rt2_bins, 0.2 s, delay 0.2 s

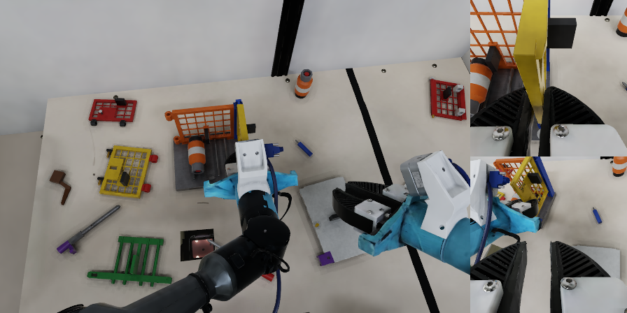R 252 -212 207, 63 49 -60, 37 -87 -33, 21. L 385 -73 89, 81 -1 -58, -1 -100 1, 8. Camera 119 -21 686, 41 -5 -91, -13 -99 0

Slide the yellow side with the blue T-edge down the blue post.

0 128 128 128 128 128 128 205 128 128 125 128 128 128 255
